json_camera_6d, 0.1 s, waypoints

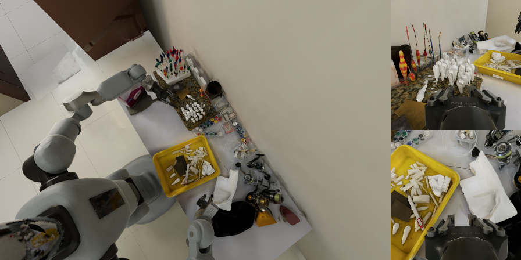R 68 356 932, 18 -8 98, 81 58 -10, 29. L -110 -155 1090, 78 57 25, -55 82 -15, 30. Camera 1141, 0 -17 -99
{"right": {"position": [0.068, 0.356, 0.932], "rotation": [0.557, -0.814, -0.165, 0.812, 0.575, -0.100], "gripper": 0.029}, "left": {"position": [-0.110, -0.155, 1.090], "rotation": [0.288, 0.023, -0.957, -0.553, 0.820, -0.147], "gripper": 0.030}}

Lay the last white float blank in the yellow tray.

{"right": {"position": [0.068, 0.356, 0.932], "rotation": [0.559, -0.813, -0.164, 0.811, 0.577, -0.099], "gripper": 0.030}, "left": {"position": [-0.098, -0.148, 1.092], "rotation": [0.288, 0.024, -0.957, -0.552, 0.821, -0.145], "gripper": 0.030}}
